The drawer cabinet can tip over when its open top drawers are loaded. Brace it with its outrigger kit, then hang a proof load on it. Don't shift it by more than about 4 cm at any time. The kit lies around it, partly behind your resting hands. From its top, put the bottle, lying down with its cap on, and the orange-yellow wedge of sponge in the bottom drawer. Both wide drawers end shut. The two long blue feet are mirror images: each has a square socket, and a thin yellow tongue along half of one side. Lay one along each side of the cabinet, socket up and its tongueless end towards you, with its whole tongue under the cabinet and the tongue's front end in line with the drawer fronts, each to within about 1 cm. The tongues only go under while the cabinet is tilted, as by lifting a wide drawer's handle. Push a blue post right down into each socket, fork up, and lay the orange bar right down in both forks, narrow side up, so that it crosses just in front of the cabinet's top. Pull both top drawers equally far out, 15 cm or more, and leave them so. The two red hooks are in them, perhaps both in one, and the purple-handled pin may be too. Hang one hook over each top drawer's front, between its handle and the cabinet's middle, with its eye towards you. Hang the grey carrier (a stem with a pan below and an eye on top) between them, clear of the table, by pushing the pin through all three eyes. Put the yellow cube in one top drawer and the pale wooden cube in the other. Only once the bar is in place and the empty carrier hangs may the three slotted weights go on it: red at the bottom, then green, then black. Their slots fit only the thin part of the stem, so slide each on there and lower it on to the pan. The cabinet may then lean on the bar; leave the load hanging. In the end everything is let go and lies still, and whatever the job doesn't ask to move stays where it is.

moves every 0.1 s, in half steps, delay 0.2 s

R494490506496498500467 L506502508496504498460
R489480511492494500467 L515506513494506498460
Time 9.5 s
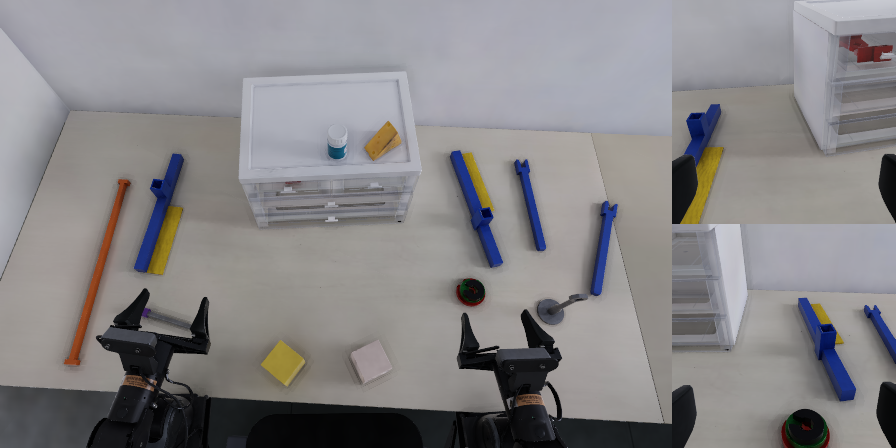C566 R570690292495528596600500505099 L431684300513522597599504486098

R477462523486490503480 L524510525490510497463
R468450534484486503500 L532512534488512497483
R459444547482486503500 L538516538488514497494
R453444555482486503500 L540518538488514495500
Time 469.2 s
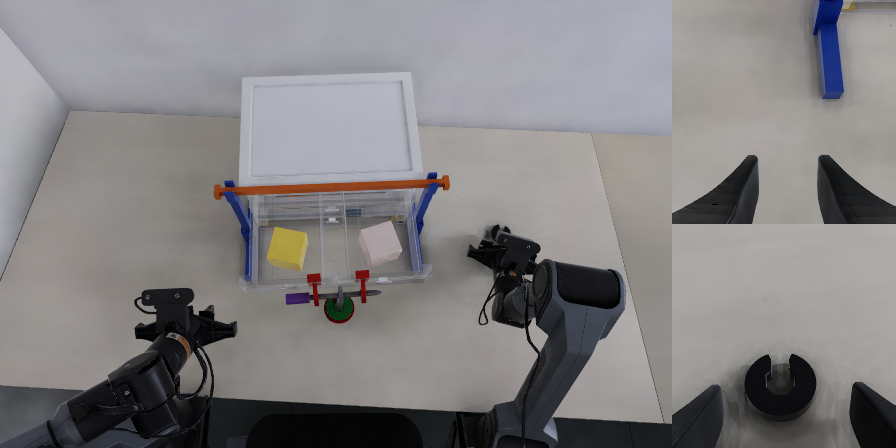C566 R598732347524549584596500473068 L439697297501581559600500500031

R503512522
R499506512
R498504506
R496504500
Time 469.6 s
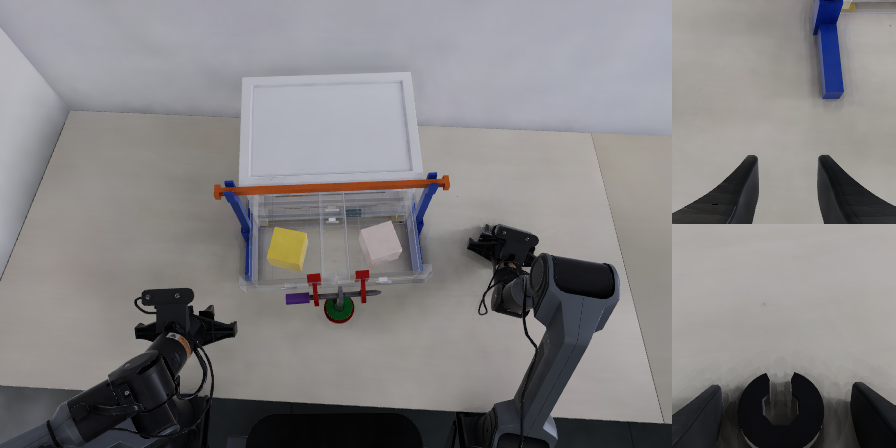C566 R599734351524549584596500473068 L439697297501581559600500500031

R496504498
R496504498500498500460
R496504498500498500460
R496504498498498500460
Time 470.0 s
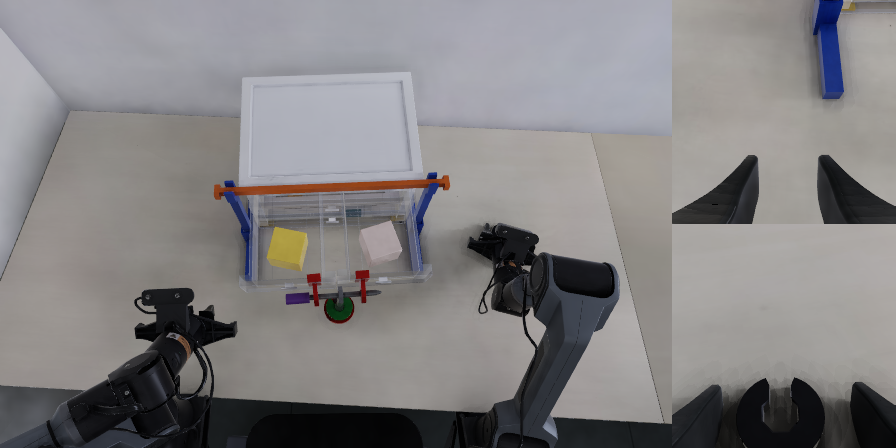C566 R599734351524548584596500473055 L439697297501581559600500500031

R496504498498498500460
R496504498498498500460
R496504498498498500460
R496504498
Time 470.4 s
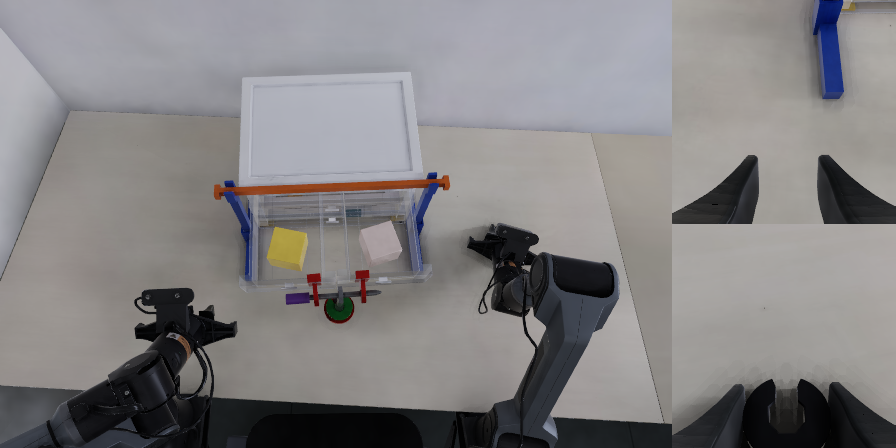C566 R599734351524548584596500473044 L439697297501581559600500500031

R494504498
R496504498
R496504498
R494478496
R490454495
R467450478500496498490
R446450465504496496490
R433462458504494496490
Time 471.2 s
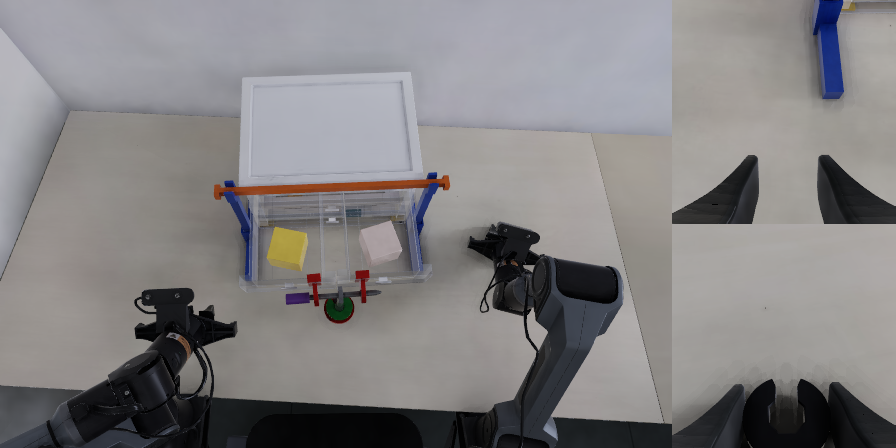C566 R598731350523550583596500473044 L439697297501581559600500500031

R431462454506494496490
R433460454510494495490
R433460452510494495490
R452466467510496495490
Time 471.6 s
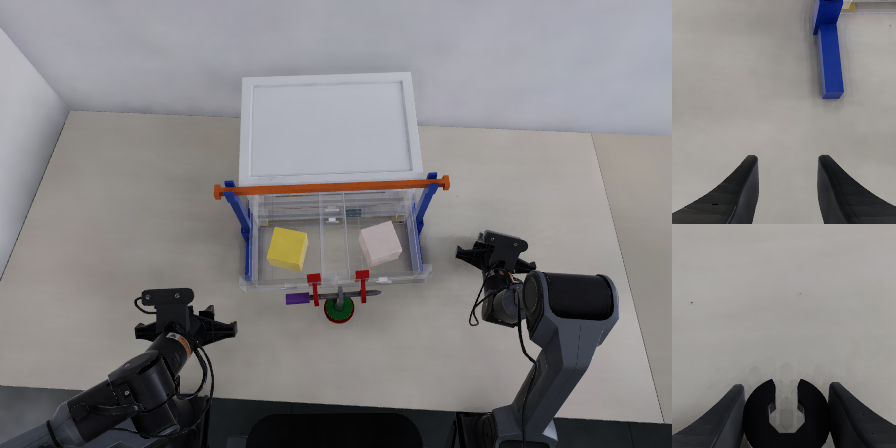C566 R587728341521552583597498477044 L439697297501581559600500500031

R454468465510496495490
R449466457510494495490
R441464448510492497490
R456468461510492497490
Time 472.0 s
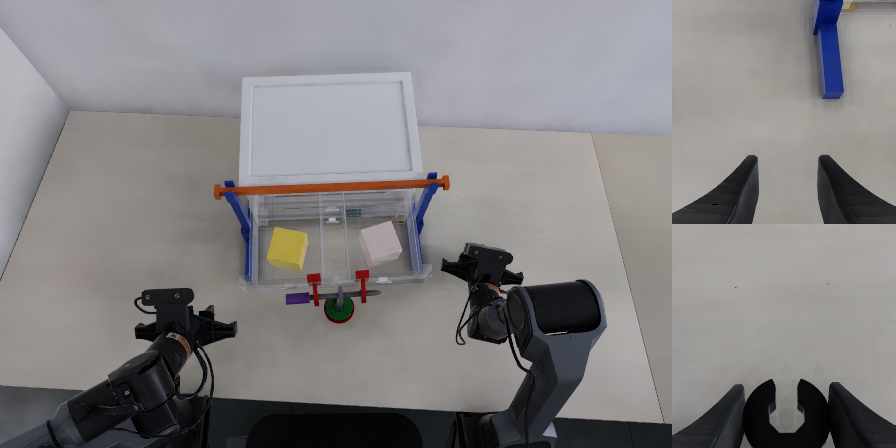C566 R578725334519550584598496481044 L439697297501581559600500500031

R458470461510492499490
R451470455510490499490
R445470449510490499490
R441468448510488501490
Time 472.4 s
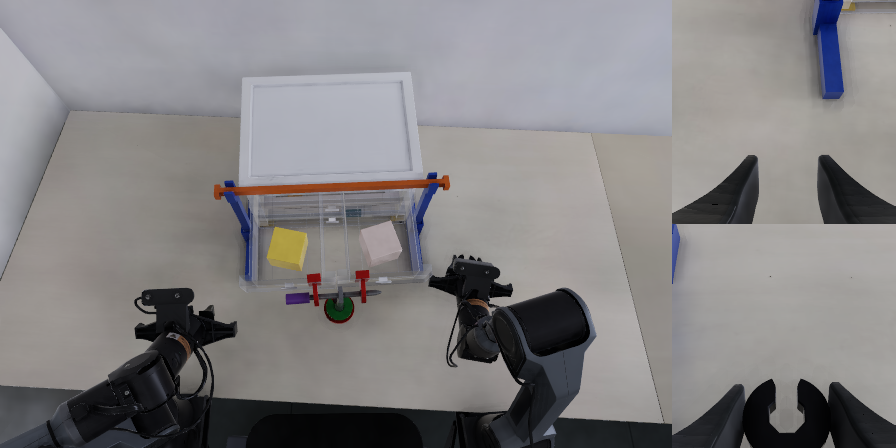C566 R569723327514549586599494487044 L439697297501581559600500500031

R439466450510486503490
R451470459510488503490
R446472465510488505490
R436472470510486505490
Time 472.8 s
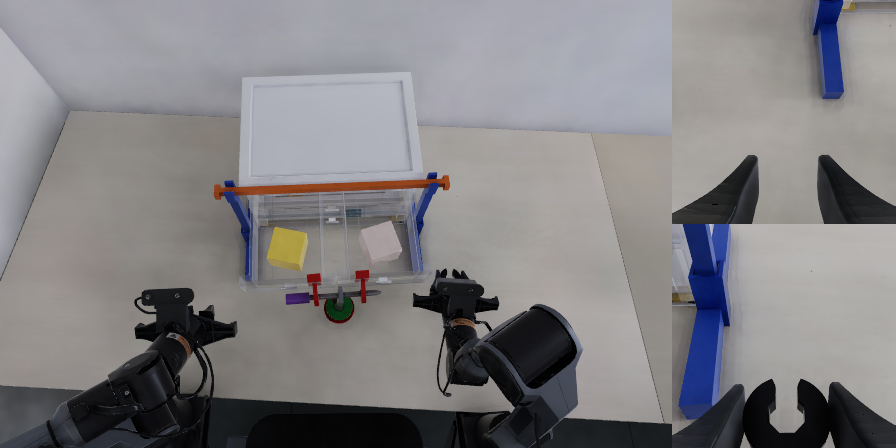C566 R559720318506548588600493497044 L439697297501581559600500500031

R442472475508488506490
R438474474508488506490
R430474472506488504490
R424476473504486504490
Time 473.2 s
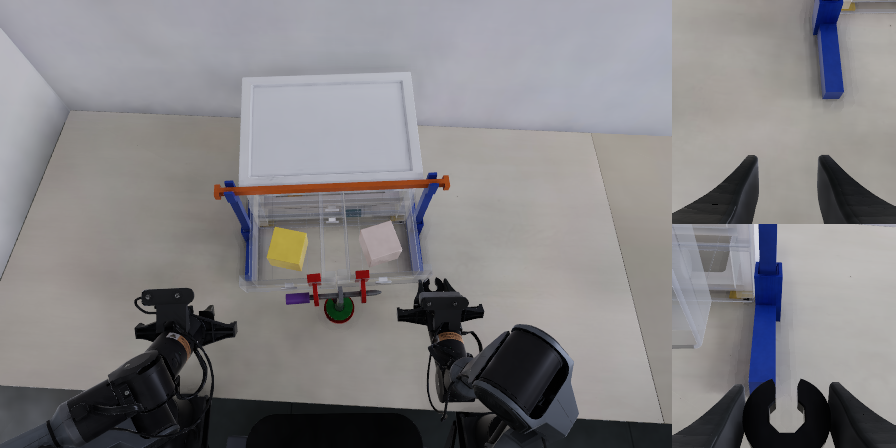C566 R549718314499546589600495504044 L439697297501581559600500500031

R424474471504486504490
R424474467502486506490
R422472463502486506490
R444478473502490504490
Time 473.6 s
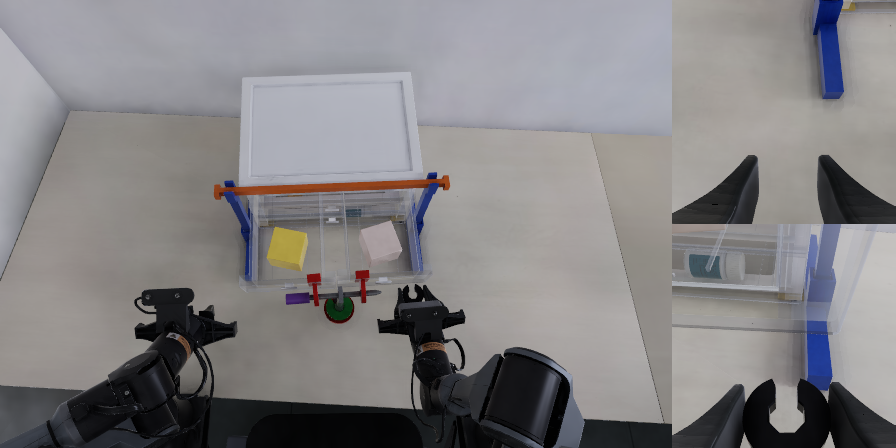C566 R536715309491545589599495513044 L439697297501581559600500500031

R446478471500490504490
R440474466500490504490
R427470456500486504490
R446476467500490504490
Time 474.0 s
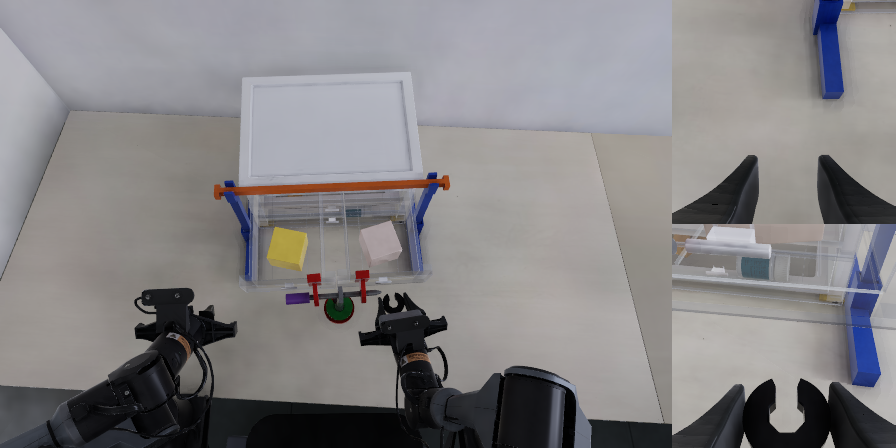C566 R526713304484545588598497519044 L439697297501581559600500500031

R450480467498490504490
R448482467496490502490
R446482465496490502490
R450484469498492502490
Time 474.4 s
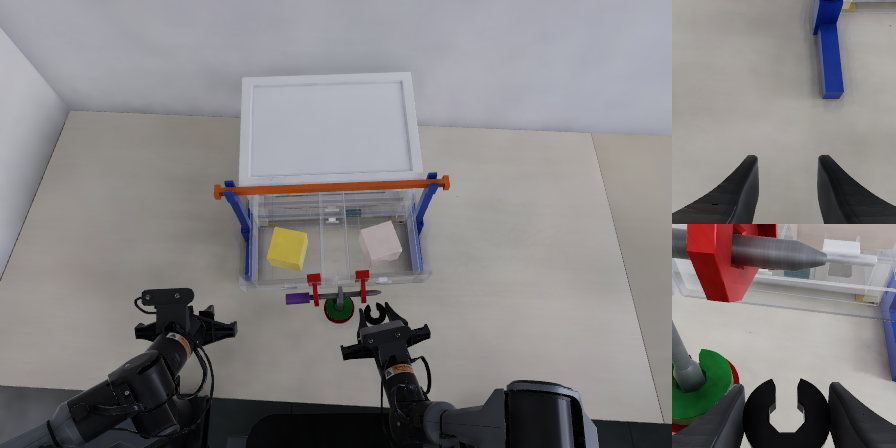C566 R517710298479547586597498525044 L439697297501581559600500500031

R469486480
R473488486500496502490
R475490491500496500490
R473492492500496500490
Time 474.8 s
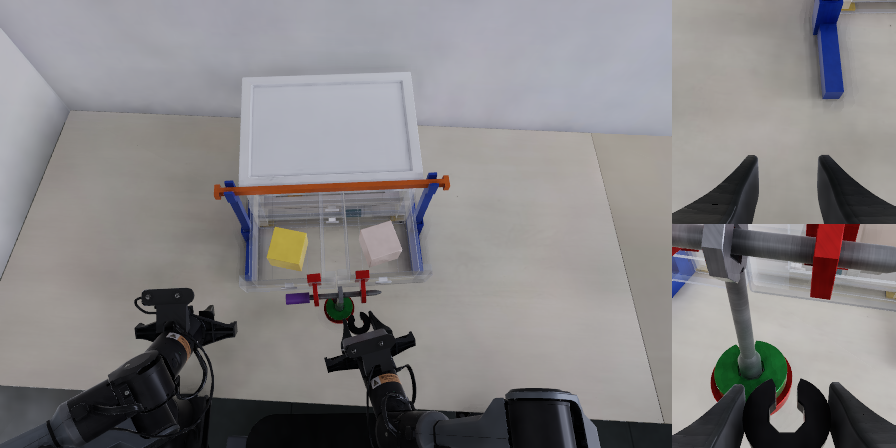C566 R510709294476548584596499528044 L439697297501581559600500500031

R476492493500496500490
R478494493500496500490
R486496495
R488496501
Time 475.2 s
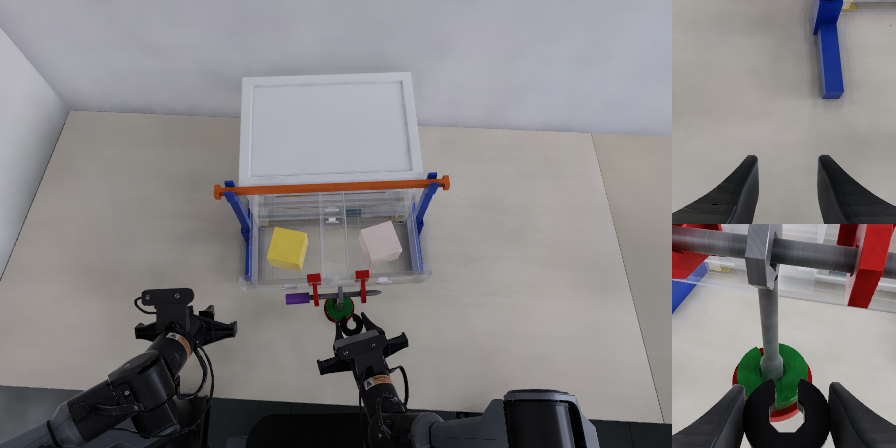C566 R507708294474549583595499530044 L439697297501581559600500500031

R493496508
R493496512
R495496510
R492494506
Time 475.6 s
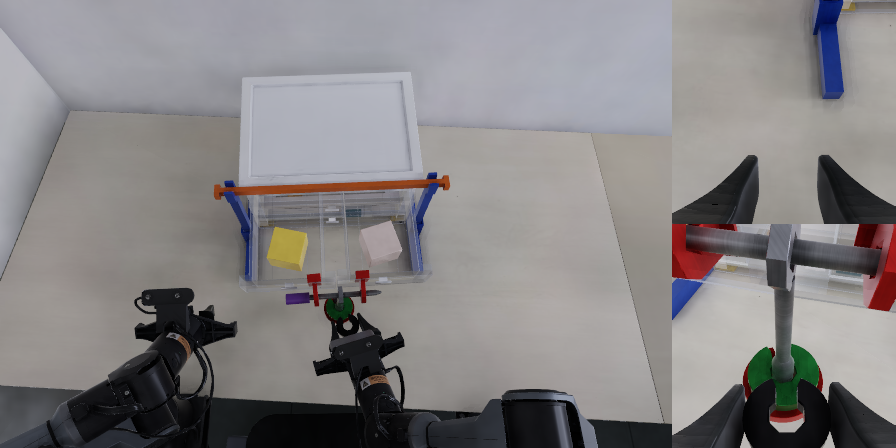C566 R506708294474550583595499530044 L439697297501581559600500500031

R492494504
R494494502
R494492502
R494492502
R494492502
R496492502
R496492502
R496494502
R496494502
R496492502
R496492502
R496492502
R496492502
R496494502
R496494502
R498494502
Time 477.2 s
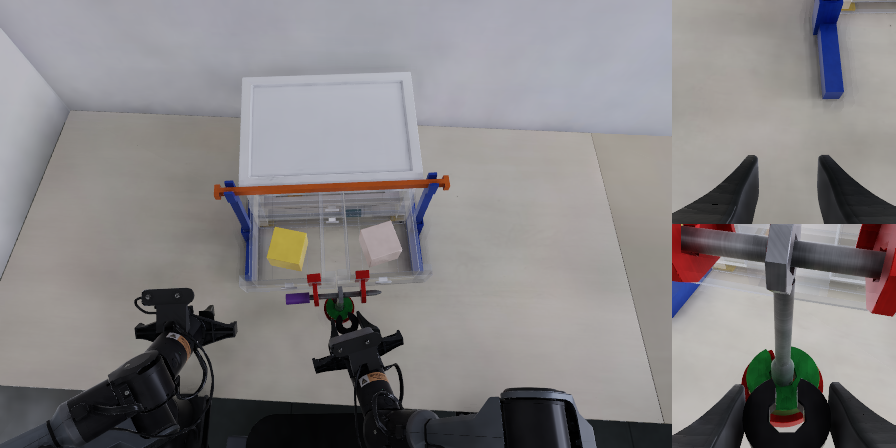C566 R505709294474550583595499531044 L439697297501581559600500500031

R498494502
R498496502
R498496502
R498494502
R498494502
R498496502
R498496502
R496494508
R495494514
R493494518
R493494512
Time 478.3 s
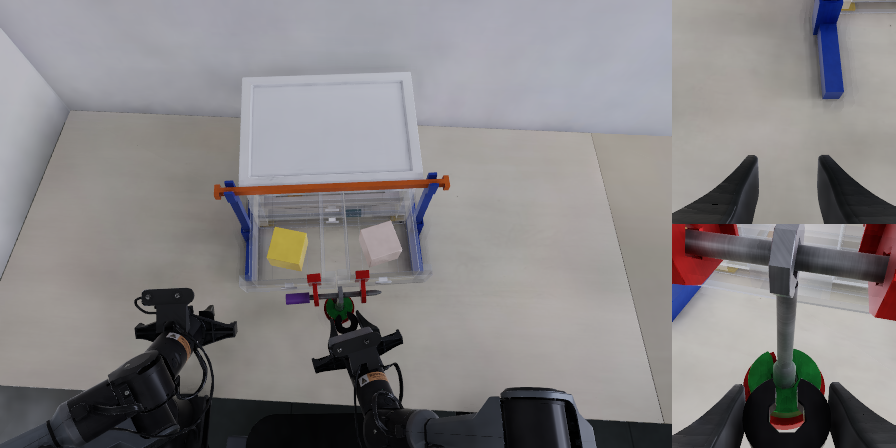C566 R505708295474549583595499531044 L439697297501581559600500500031

R493496512
R493498512
R491498517
R493498512
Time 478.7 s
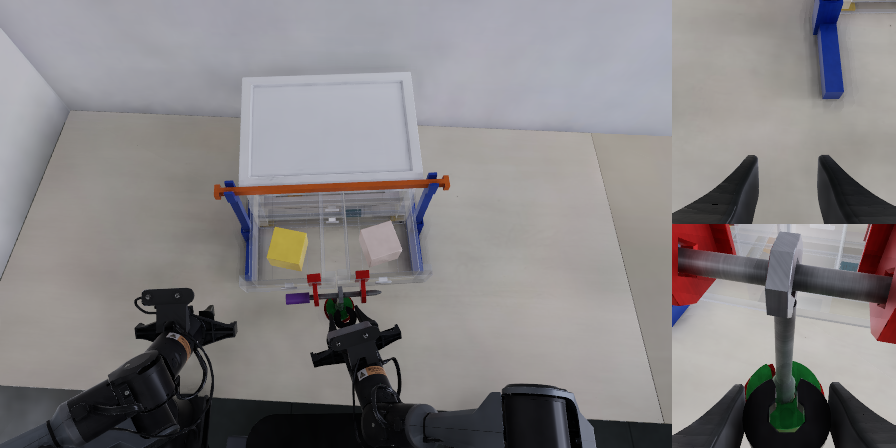C566 R504708297474549583595499531044 L439697297501581559600500500031

R493498512
R493498514
R491498517
R493498512
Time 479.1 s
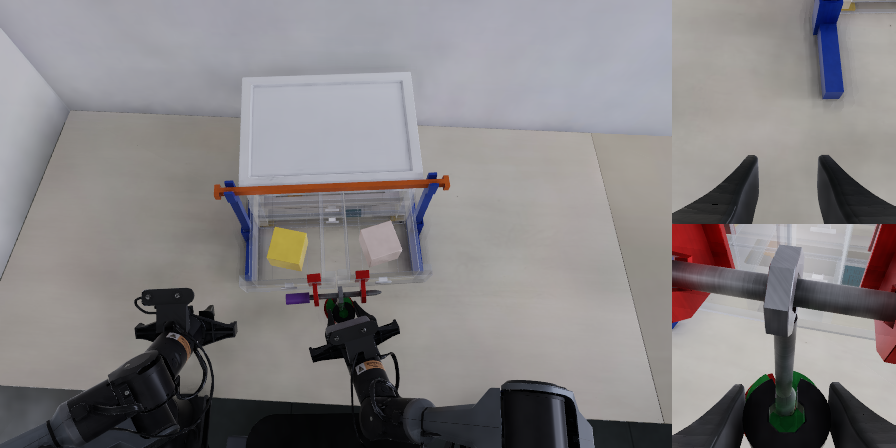C566 R504708300474549583595499531044 L439697297501581559600500500031

R493498512502498502490
R493498514
R491498517
R493498512
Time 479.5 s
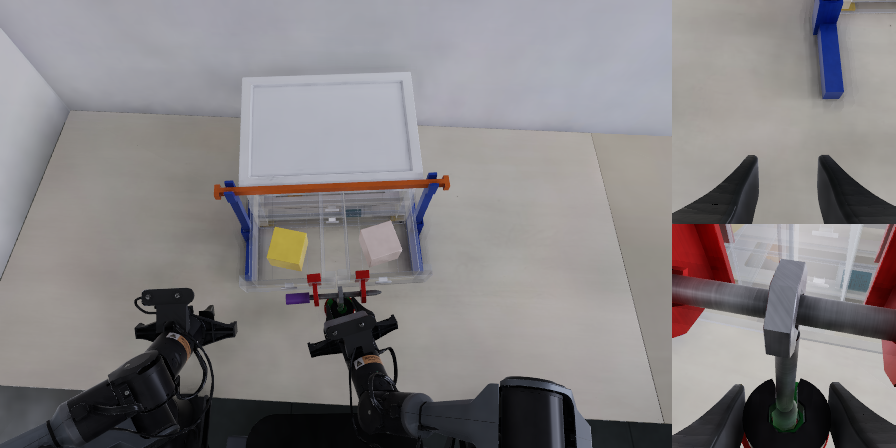C566 R503708302473549583595498532044 L439697297501581559600500500031

R493500512
R493500514
R493500514
R494504506
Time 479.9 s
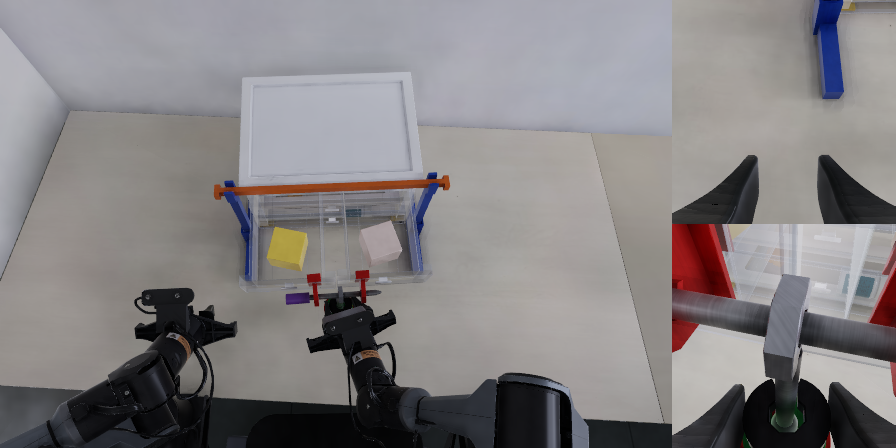C566 R502708304473549583595498532044 L439697297501581559600500500031

R496510500
R498512496
R500514496
R500516496
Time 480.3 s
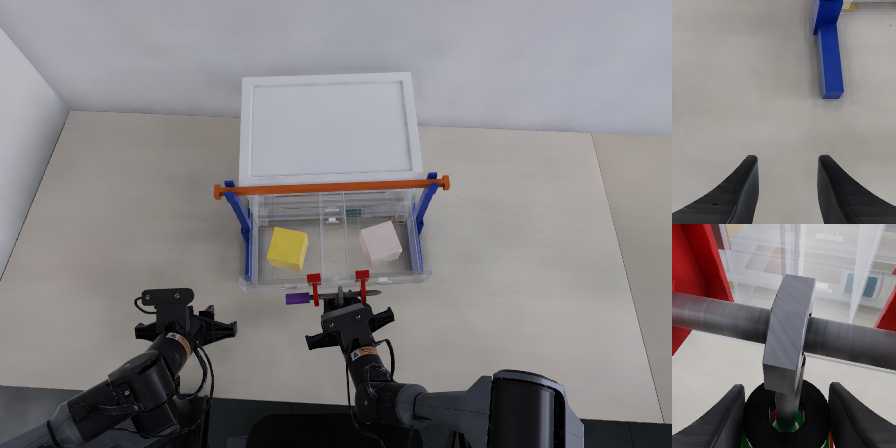C566 R502709305473549583595499532044 L439697297501581559600500500031

R502516498
R504510500
R504508498
R504510498
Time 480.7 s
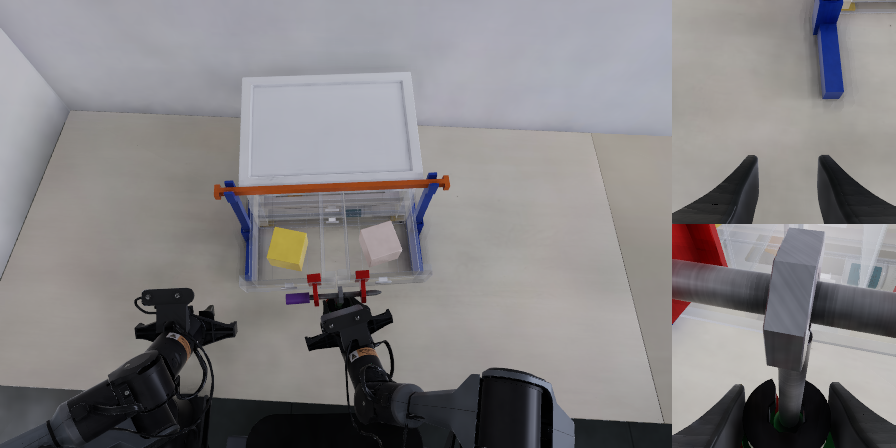C566 R501712304473549583595500531044 L439697297501581559600500500031

R504508500
R502502498
R502498498
R504498498
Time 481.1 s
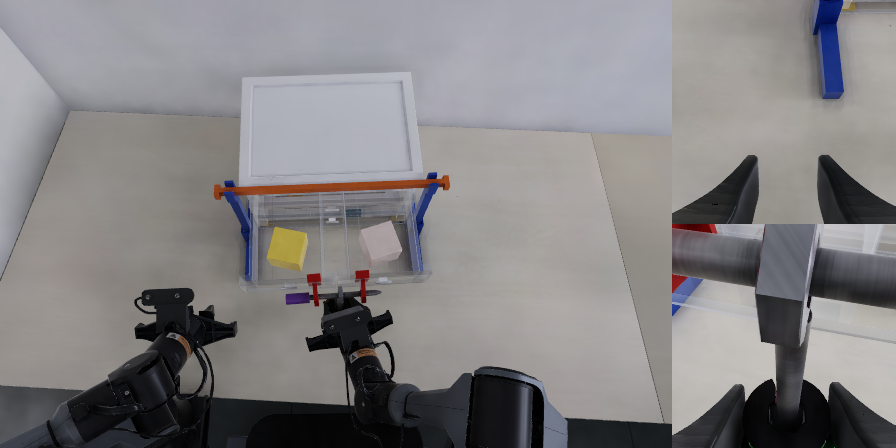C566 R501714304473549583595500531044 L439697297501581559600500500031

R504498500
R504498500
R502498498
R504498498
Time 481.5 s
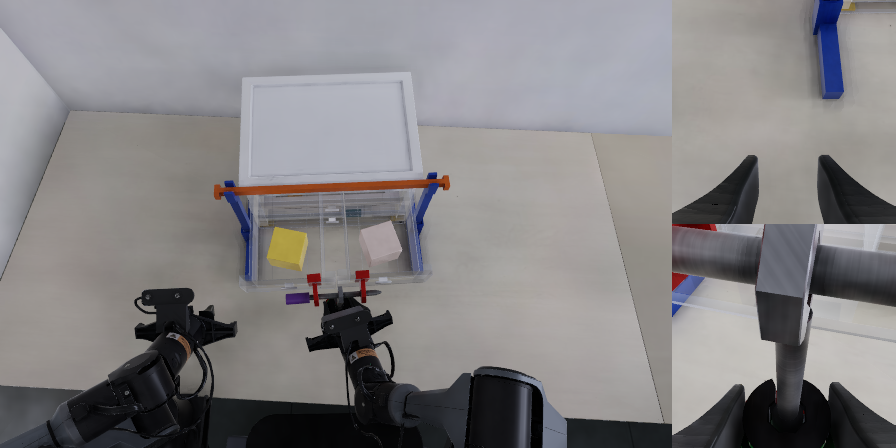C566 R501714304473549583595500531044 L439698297501581559600500500031

R504498500
R504496500
R504496500
R504496500
R504496500
R504498498
R502498498
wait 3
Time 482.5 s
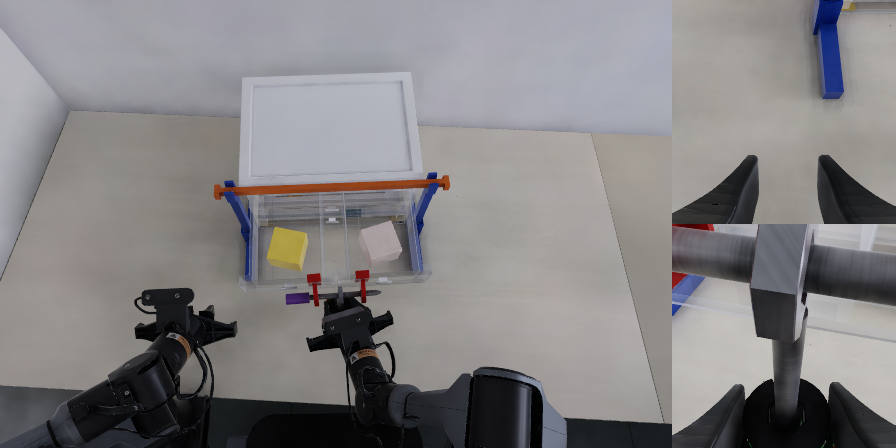C566 R502714304473549583595499531044 L439698297501581559600500500031

R500498500500500500519
R500500500500500500519
R500500500500500500517
hold
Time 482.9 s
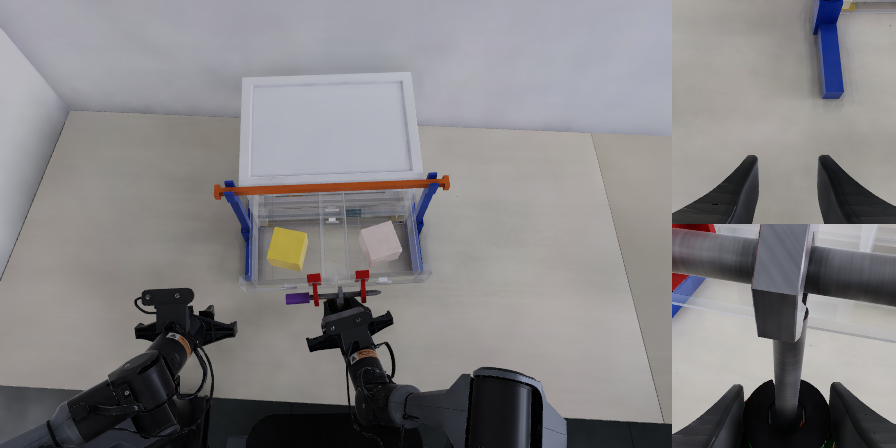C566 R502713304473548583595500531060 L439698297501581559600500500031

hold
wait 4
R507490478
R515478455
R528468438498494500500
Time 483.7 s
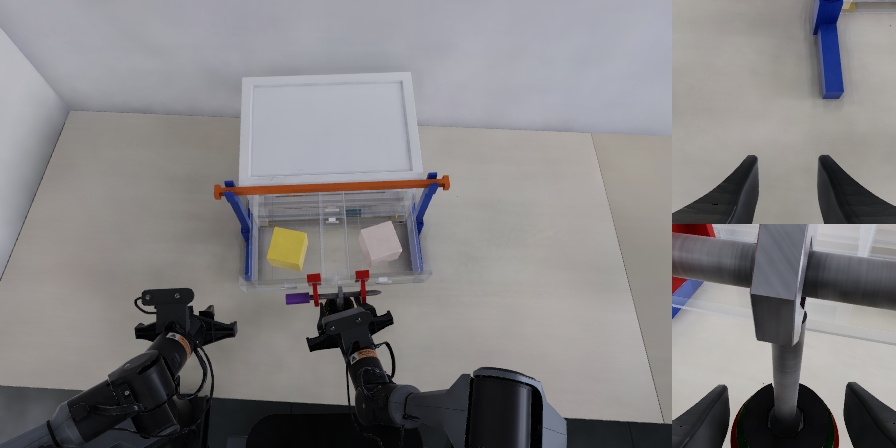C566 R502713304472548583595500532062 L439698297501581559600500500031

R542462435500488498500
R537470454500490498500
R540478465502480498500
R544482471502470498500
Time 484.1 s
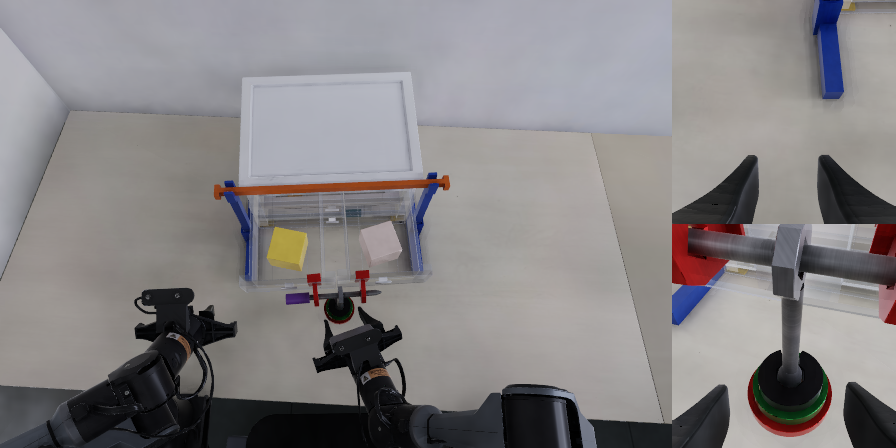C566 R505708293467548581593500538062 L439698297501581559600500500031

R535488478502472498500
R525490476500472500500
R521490479500472500500
R523490481500474500500
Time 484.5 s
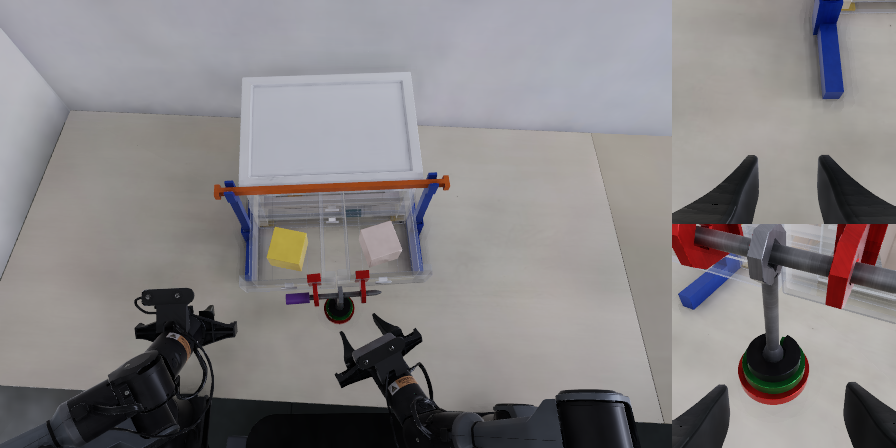C566 R512705290456548576586499550062 L439698297501581559600500500031

R521494485500478498500
R517496487500482498500
R515496489500484498500
R515496489500484498500
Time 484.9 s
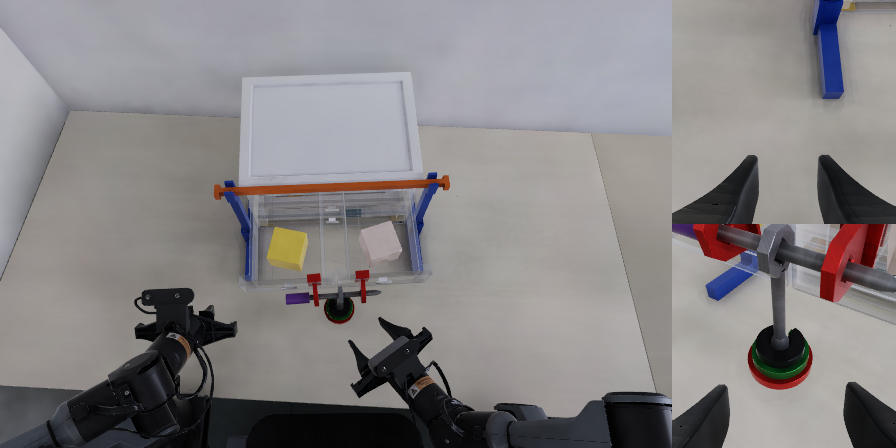C566 R515703287446547570579500561062 L439698297501581559600500500031

R513496489500486498500
R511498491502488498500
R510500493502490498500
R508500496500494498500
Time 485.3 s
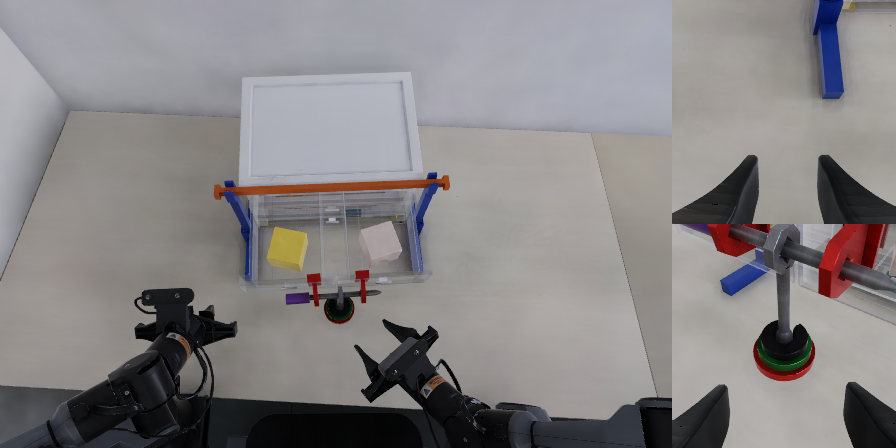C566 R517702285441547566575500567062 L439698297501581559600500500031

R508500496500494498500
R506500498
R506502500
hold
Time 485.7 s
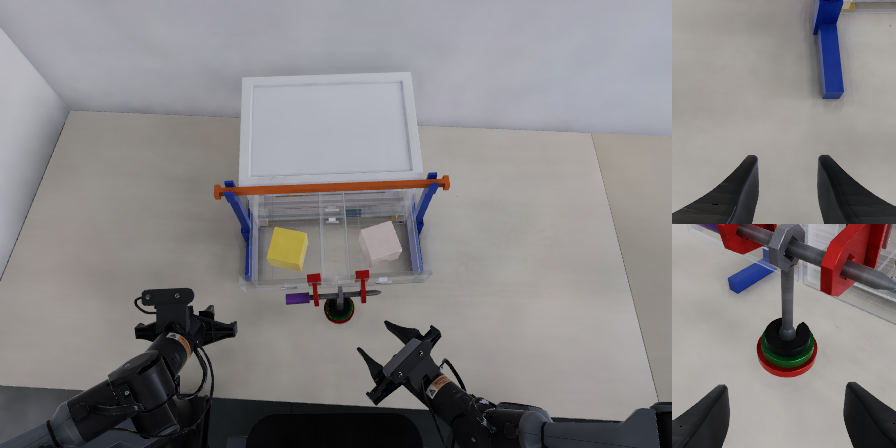C566 R518702285439547564572500569062 L439698297501581559600500500031

hold
hold
hold
hold
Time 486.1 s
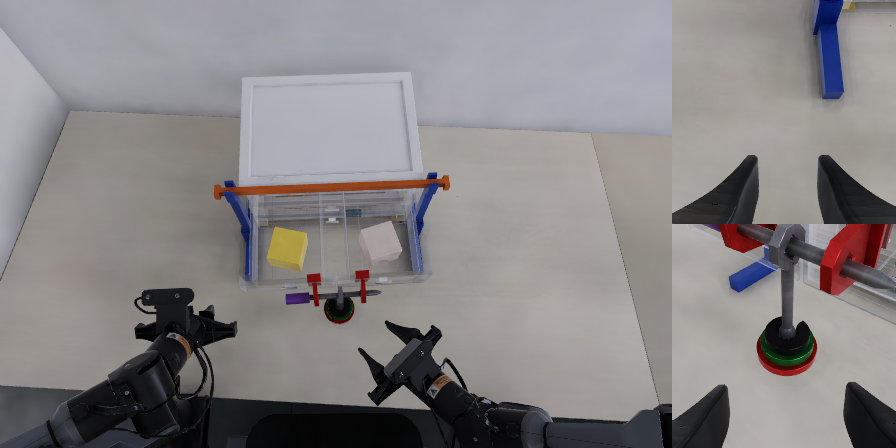C566 R518702285439547564572499569062 L439698297501581559600500500031

hold
hold
hold
hold
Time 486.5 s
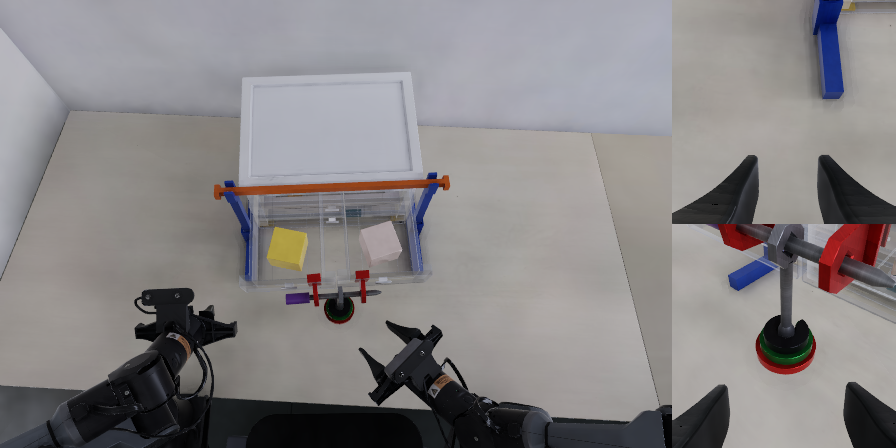C566 R518702285439547564572499569062 L439698297501581559600500500031

hold
hold
hold
hold
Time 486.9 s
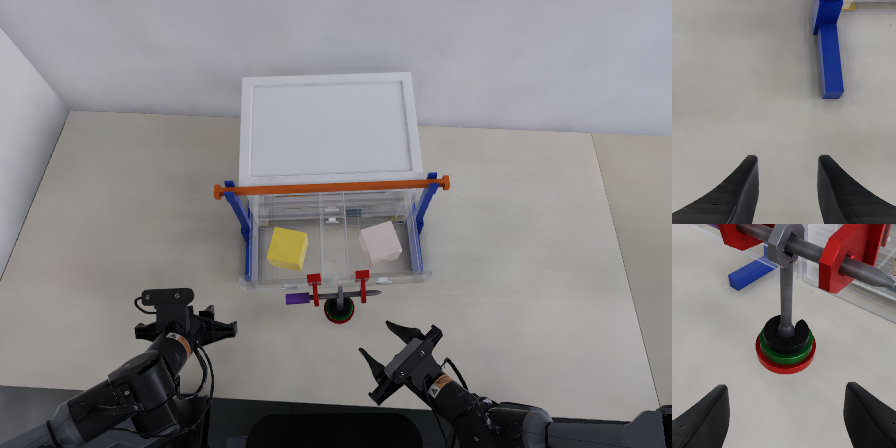C566 R518702285439547564572499569062 L439698297501581559600500500031

done
